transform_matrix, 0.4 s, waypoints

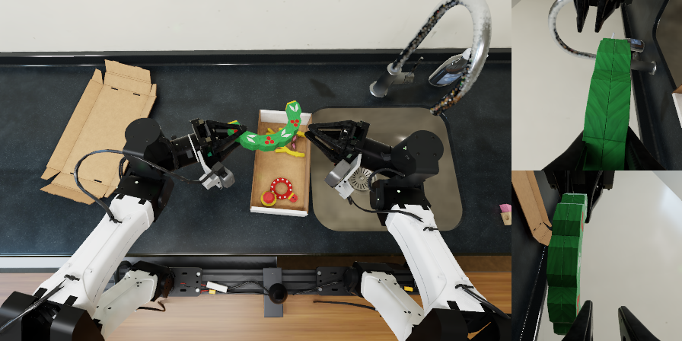R 307 -111 271, 40 92 0, 11 -4 99, 19. L 315 37 255, 38 -92 -10, -14 5 -99, 23. Camera 90 1 780, 26 1 -96, 0 -100 -1
right matrix: -0.912 0.109 0.396 0.307 0.394 -0.042 0.918 -0.111 0.117 0.993 -0.005 0.271; gripper: 0.019
left matrix: -0.915 -0.143 0.377 0.315 -0.387 0.051 -0.921 0.037 0.112 -0.988 -0.101 0.255; gripper: 0.023

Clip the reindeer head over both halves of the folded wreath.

right matrix: -0.910 0.145 0.388 0.307 0.386 -0.044 0.922 -0.112 0.150 0.988 -0.016 0.261
left matrix: -0.915 -0.143 0.376 0.316 -0.386 0.046 -0.921 0.037 0.114 -0.989 -0.098 0.255; gripper: 0.021
